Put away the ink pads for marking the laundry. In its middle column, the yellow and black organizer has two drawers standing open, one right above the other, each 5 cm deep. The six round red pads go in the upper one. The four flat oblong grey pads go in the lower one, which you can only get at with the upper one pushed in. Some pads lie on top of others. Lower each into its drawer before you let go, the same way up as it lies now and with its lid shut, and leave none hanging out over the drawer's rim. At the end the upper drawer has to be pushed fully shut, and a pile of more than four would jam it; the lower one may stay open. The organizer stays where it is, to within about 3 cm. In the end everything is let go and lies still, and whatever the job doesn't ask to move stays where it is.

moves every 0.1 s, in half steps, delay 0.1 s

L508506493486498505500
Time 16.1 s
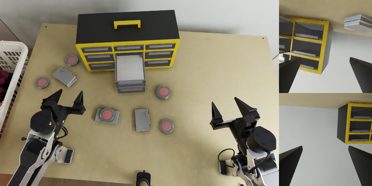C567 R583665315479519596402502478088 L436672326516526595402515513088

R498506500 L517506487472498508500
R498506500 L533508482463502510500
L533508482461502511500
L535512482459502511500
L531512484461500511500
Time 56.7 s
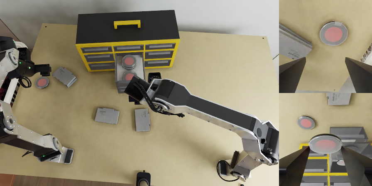C567 R515664320496588548400499492060 L394684352496593536400499492071

L498498504
hold
hold
hold
hold
hold
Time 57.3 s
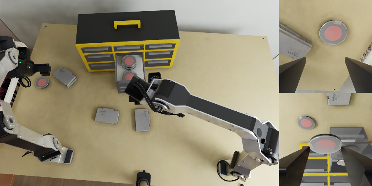C567 R515664320496588548400499492060 L393684352496593537400499492071

hold
R493492510498500500500 L498504496500500500513
R485484519 L496508494500500500513
R472474534 L491514491498500498508
R465474540 L491518487
R457476549 L489524483
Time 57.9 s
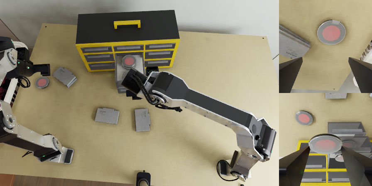C567 R512660324496588547400499492060 L392684352496593537400499493084

R453482551 L489528483
R451490555504500500500 L491532483
R450498557508500499500 L491534485
R452510557512500499500 L495536486
R451520555514500501500 L497536488
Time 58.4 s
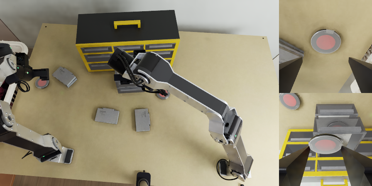C567 R502655336495586551400498492060 L389690350496593537400499493084

R459538547510500499500 L499534490
R466546538506500500500 L499528492
R478538526 L501520492
R489536515498500498500 L504516494
R493532509494500500500 L504516496
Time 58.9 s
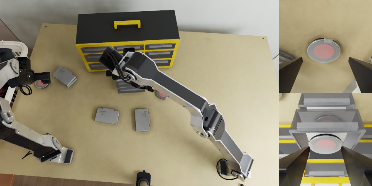C567 R495663344496584555400500492060 L388695349496593537400499492084

R494530506492500501500 L502516496
R496526504494500500500 L504514494
R498520502 L504510494
R498516500496500498500 L504508496
R498518500494500498500 L502508496
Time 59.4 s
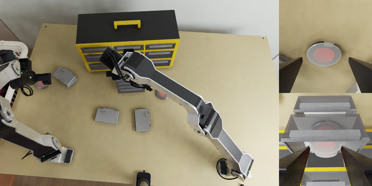C567 R494668345495586551400499492060 L389697348497593537400499492084

R498516500494500500500 L502508496
R500520500494500498500 L504508496
R500518500 L504508496
R500514500 L504508496
R500506500 L504506496
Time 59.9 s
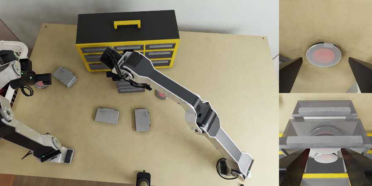C567 R494671345496588547400499492060 L388698349496593537400499492084

L504506496
L502504496
L502504496
L502504496
L502502498
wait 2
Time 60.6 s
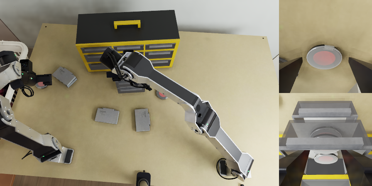C567 R494671345496588547400499492060 L389698348497593536400500492084

hold
R500500500498500500514 L500500500500500502468
R500500500498500500513 L500500500500500500468
R500498500500500500509 L500502500500500500480
L500502500500500500492
R500482500508500499500 L500486500500500500492
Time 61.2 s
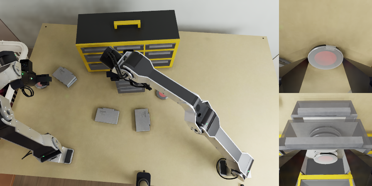C567 R494671345495588547400499493072 L389698348497593536400500492061

R500466500514500501500 L500470500500500500492
R510442499514500501500 L516446501
R516422497512498503500 L529424508
R538430502504494502500 L549426511506500504490
R554442504496490502500 L559434510506502504490
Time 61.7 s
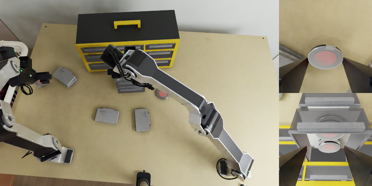C567 R496662346496584554400500492072 L393691347498594534400501491061

R546464505494496502500 L545458507504504504490
R553478509498496502500 L545464507504502504490
R558486502498488500500 L554464504
R574500505498490500500 L571460505
R579502509500492502500 L571456507506504502490
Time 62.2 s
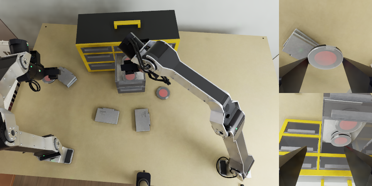C567 R509657347491586550401500483072 L406683348496594534400500491061

R560512502500492502500 L571458505506504502490
R544516497500494500500 L572458505
R530520498500494500500 L572458505
R524524500500494500500 L572458505
R522526501500496502500 L572458505
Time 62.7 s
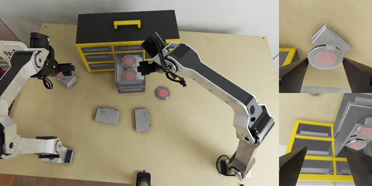C567 R520661349488586550403500477072 L422676348496593535400499491061

R520528501500496502500 L572460505
R518530499500494500500 L574460505
R518532499500494500500 L574462505
R516532499500494500500 L574466505
R514530501 L574470505
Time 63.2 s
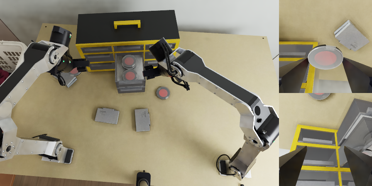C567 R524668349485586549404500472072 L438667349496593537400499491061

R512526501500496500500 L574474503
R510522499 L568476504
R508514499500498500500 L550484503
R504510500 L540486503
R502508500500496502500 L536490504
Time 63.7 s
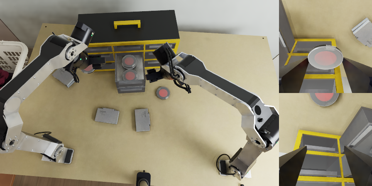C567 R526673349485586549405500470072 L453663349496593537400499492061

R504508500 L534490504
R506508502 L528492502
R502504502 L518492503
R502504500 L516492503
R500504500 L514494503
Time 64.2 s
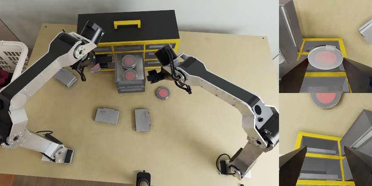C567 R527675349484586548405500468072 L459661349496593537400499493061

R502504500 L518494501
R502504502500498500500 L516494501
R502506502 L518494501
R502504500 L512494501
L506496502
